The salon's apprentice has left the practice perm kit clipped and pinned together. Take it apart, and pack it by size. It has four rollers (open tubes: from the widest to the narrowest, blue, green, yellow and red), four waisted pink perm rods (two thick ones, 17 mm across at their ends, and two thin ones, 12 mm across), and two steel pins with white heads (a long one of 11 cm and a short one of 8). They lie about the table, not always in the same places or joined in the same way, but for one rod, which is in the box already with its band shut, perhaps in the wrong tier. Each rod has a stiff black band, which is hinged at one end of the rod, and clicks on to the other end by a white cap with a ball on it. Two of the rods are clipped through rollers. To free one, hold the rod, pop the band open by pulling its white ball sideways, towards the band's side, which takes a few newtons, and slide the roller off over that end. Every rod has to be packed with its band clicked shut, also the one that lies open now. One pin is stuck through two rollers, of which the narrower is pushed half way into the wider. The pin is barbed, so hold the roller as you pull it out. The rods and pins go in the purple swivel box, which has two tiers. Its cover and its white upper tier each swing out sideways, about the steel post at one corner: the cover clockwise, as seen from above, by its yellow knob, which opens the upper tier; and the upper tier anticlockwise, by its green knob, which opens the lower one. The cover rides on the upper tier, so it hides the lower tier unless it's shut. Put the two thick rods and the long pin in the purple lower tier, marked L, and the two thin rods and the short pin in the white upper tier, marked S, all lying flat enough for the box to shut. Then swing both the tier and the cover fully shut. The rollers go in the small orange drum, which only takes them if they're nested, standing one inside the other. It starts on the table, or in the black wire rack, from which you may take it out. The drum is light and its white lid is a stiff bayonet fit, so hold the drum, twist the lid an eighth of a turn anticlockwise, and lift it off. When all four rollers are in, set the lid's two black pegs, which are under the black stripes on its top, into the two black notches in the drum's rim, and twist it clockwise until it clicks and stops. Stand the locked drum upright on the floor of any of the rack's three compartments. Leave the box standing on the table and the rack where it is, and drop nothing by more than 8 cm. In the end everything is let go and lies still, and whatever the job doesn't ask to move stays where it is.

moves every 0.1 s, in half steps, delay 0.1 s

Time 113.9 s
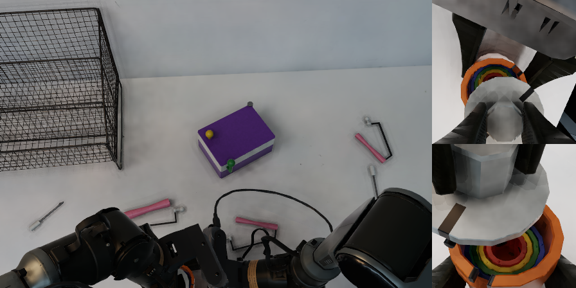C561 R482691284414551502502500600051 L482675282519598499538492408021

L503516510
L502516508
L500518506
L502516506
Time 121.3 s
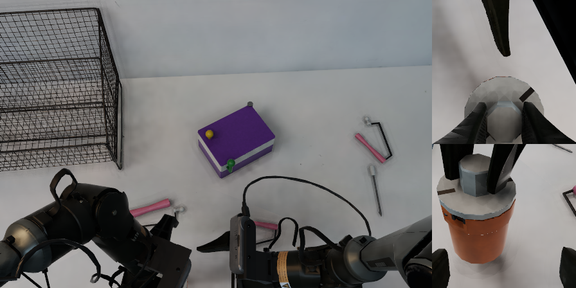C561 R492679287412547508504492600074 L479672282531593482461495408021

R489458594516526497460 L461428548516450495490
R493454636512542493475 L445422563516430495490
R499454664509552490494 L434418575516416495490
R512460681499564488500 L425416584514406495490
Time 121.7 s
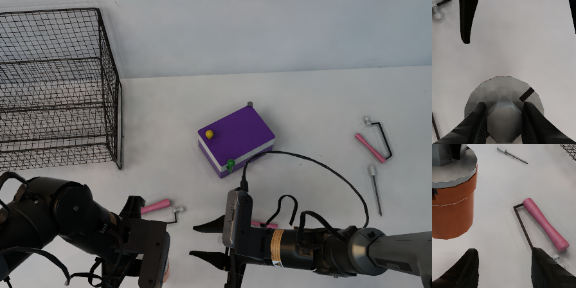C561 R490672305417548527521482596035 L470663290534594498495500400021

R522466685491572485500 L421412594514402495490
R535476672477576487500 L418410606514400493490
R544488659467578488500 L416410612516400493490
R545506625460570490500 L411416621515400491490
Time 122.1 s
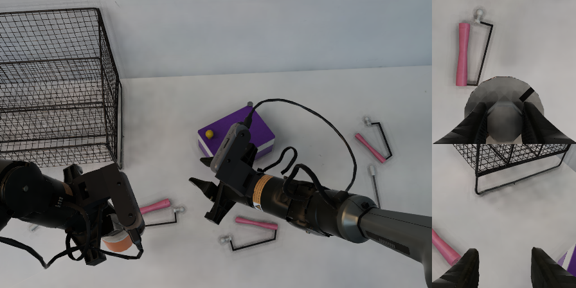C561 R492665334437556553556485582035 L455654305527594518550502413021

R543518598458564492500 L405422627513400491490
R535524564464548496500 L399434635511402491490
R526526543470536496500 L392440638513404491490
R517522523480522499500 L393452634513412491490
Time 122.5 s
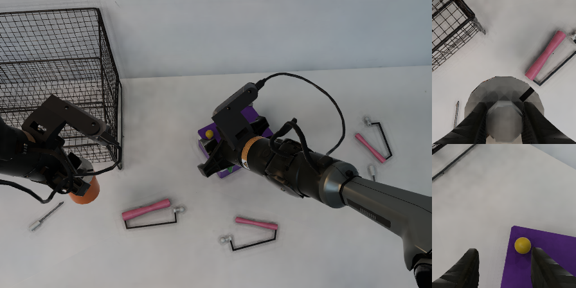C561 R497667346456569558577497564035 L439647325514594530589502454021

R509514513488512499500 L395462627512420493490
R506510508496504498500 L410472609512436493490
R504506508 L421478594512448495490
R504506508 L442478573512464497490
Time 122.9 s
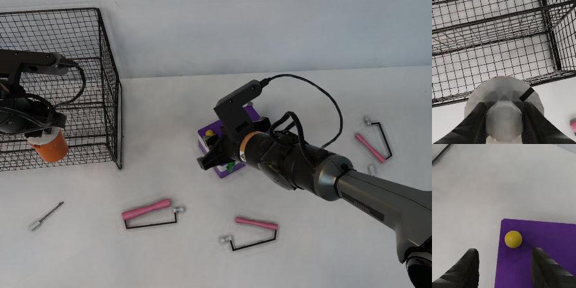C561 R498668347458571556580500560035 L423648342503594533600499493021

R504506508 L457476558512474499490
R504504506 L476470539512486499490
R502502504 L489464525514494499490
L497462518514498501490
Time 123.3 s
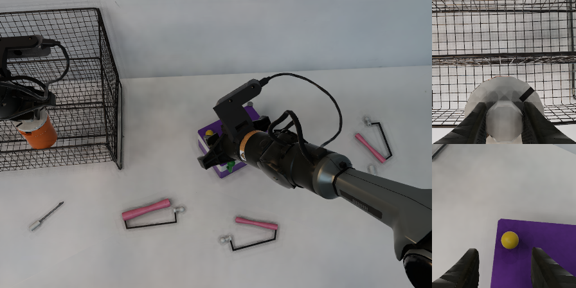C561 R498668348459572557580499560035 L417651347500595532600499504021

L499460516514500501490
L499460516514500501490
L501460516514500501490
L499466514512500501490
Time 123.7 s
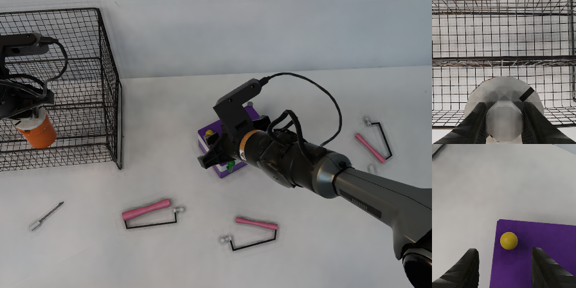C561 R498668348459572557580499560035 L417650348500594533600499505021

L500474508510500501490
L502482506508500500490
L500488504
L500494504
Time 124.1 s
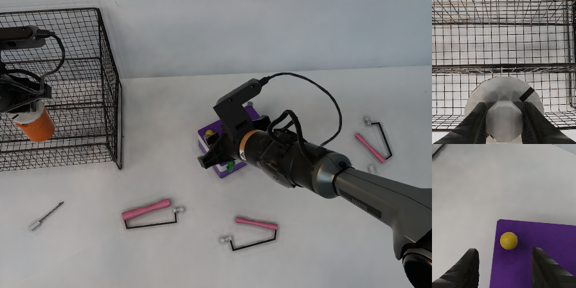C561 R498668348459572557580499560035 L417646349500593537600499505021

L500498504
hold
hold
hold
